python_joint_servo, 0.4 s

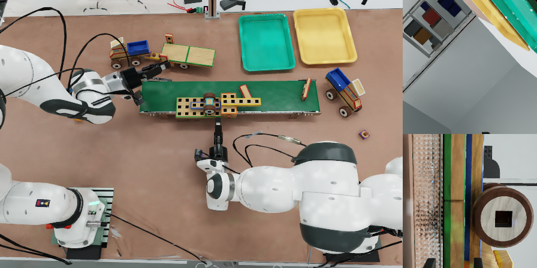R joints 89 49 -8 -114 -93 96 73, 341 -25 84, 100 -1 0, 0 -1 100, 31. L joints -2 14 -15 -141 -129 107 -61, 513 171 250, 42 -91 0, 64 29 -71, 43. Camera -22 4 1024, 31 4 -95, 1 -100 -4
right.servo_j([1.558, 0.859, -0.140, -1.991, -1.616, 1.677, 1.279])
right.gripper.move(0.031)
left.servo_j([-0.028, 0.251, -0.267, -2.469, -2.246, 1.875, -1.069])
left.gripper.move(0.043)

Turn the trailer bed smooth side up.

right.servo_j([1.539, 0.870, -0.161, -1.973, -1.643, 1.702, 1.277])
